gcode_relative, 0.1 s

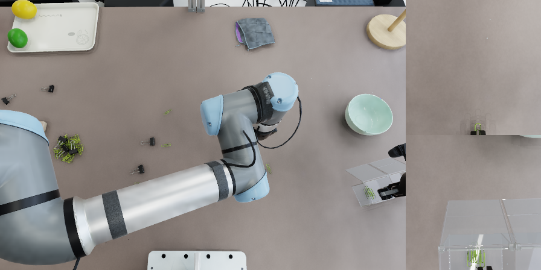R 272 -518 53, 0 -1 -100, 24 -97 1, 7. L 433 -162 23, 0 1 -100, 27 -96 -1, 7. Camera 181 -11 785, 34 -1 -94, -1 -100 1

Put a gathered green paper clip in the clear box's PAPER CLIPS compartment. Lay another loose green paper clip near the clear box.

T1 G91 G1 X0.1 Y0.2 Z0.6 A0.0 B0.0 C0.0 S6.6
T2 G91 G1 X0.3 Y-0.1 Z0.2 A-0.1 B0.0 C0.0 S6.4
